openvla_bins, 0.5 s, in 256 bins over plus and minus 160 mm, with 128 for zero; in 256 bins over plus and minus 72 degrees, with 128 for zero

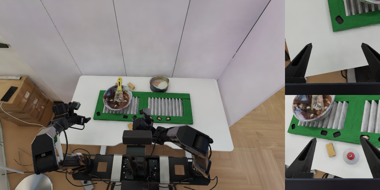R -12 137 934, -27 -36 89, 96 -2 28, 85. L -374 136 951, 15 -5 99, 97 18 -14, 96. Camera 1054, -2 -53 -85

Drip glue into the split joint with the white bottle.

148 182 161 146 135 109 225 128 128 128 128 128 128 255
